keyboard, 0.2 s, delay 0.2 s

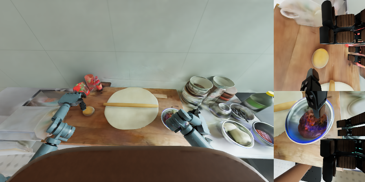R 370 630 314, -57 76 31, -68 -65 33, 55, tips -74 -69 111, -84 -132 118, -63 -148 116, -14 -82 62, 5 -92 53. L -428 594 440, -2 99 -11, -50 9 86, 110, tips -77 58 117, -102 181 108, -78 194 104, -12 82 61, 8 91 52. Base. Camera 717, 0 71 71, 100 0 0

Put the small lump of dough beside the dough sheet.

R> r10 z14 thumb 0 2 1 index -3 -5 1 middle -3 -6 0 L> z2
